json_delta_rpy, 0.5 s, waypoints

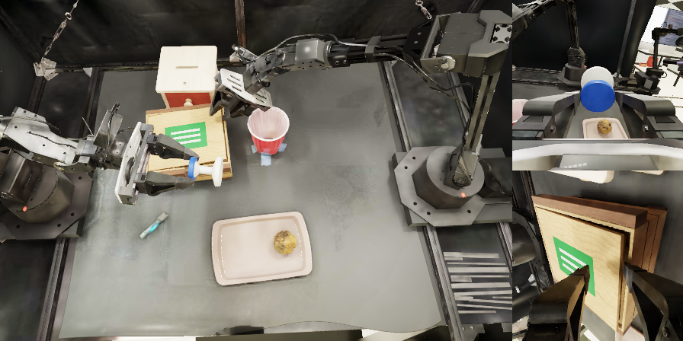R 170 53 114, -8 70 -71, 7 -71 -70, 34. L -44 85 257, -12 -99 -4, -98 11 14, 44. Camera -319 -28 818, 43 0 -90, -3 -100 -1

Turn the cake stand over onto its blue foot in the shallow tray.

{"right": {"position": {"x": 2.7, "y": -13.2, "z": 14.0}, "rotation": {"roll": 0.7, "pitch": -0.5, "yaw": -0.5}, "grip": 0.55}, "left": {"position": {"x": 5.5, "y": -43.3, "z": 19.4}, "rotation": {"roll": -18.8, "pitch": -2.1, "yaw": 3.8}, "grip": 0.45}}
